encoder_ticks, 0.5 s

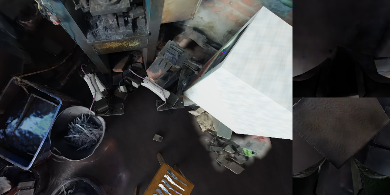R joints 50 172 74 38 -30 -51, 215 117 131, -10 65 -75, 95 28 12, 40. L joints 22 181 52 47 5 -71, 202 259 89, 16 -3 -99, 99 5 16, 44. Camera -92 -2 1323, 18 -6 -98, -10 -99 4
2613,4006,2888,2480,1711,1463,40,2301,4104,2640,2578,2106,1240,44

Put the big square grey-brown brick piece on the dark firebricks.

2626,3990,2983,2451,1688,1476,34,2354,4058,2675,2421,2208,1323,34
